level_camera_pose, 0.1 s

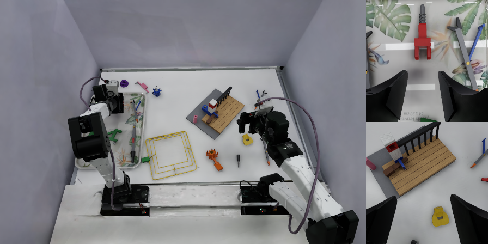R 281 760 456, -25 38 89, 96 0 27, 82. L -344 895 603, 0 72 70, 100 1 -1, 47. Camera 959, 0 87 50, 100 0 0
R570690364475538589596500527082 L414724401500572570600501499047

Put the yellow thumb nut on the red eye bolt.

R571690364476539589597500526083 L414724401501572570600500499049
